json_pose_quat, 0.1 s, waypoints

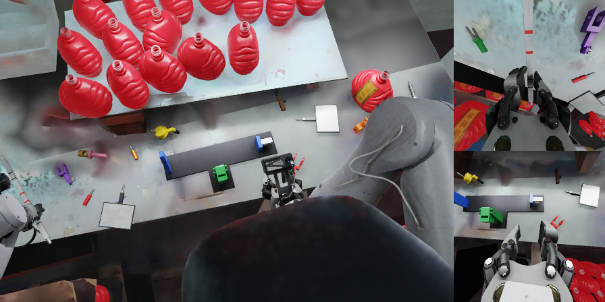R 368 -147 126, 79 1 -61, 0 -100 -1, 39. L 439 502 54, 23 14 -96, 34 -94 -6, 12. Camera 163 35 1042, 31 -8 -95, -26 -97 0
{"right": {"position": [0.368, -0.147, 0.126], "rotation": [0.005, -0.898, 0.002, -0.441], "gripper": 0.039}, "left": {"position": [0.439, 0.502, 0.054], "rotation": [0.050, -0.976, -0.169, -0.125], "gripper": 0.012}}

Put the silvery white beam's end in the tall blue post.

{"right": {"rotation": [0.004, -0.895, 0.001, -0.445], "gripper": 0.040}, "left": {"position": [0.433, 0.479, 0.080], "rotation": [0.063, -0.982, -0.121, -0.132], "gripper": 0.000}}
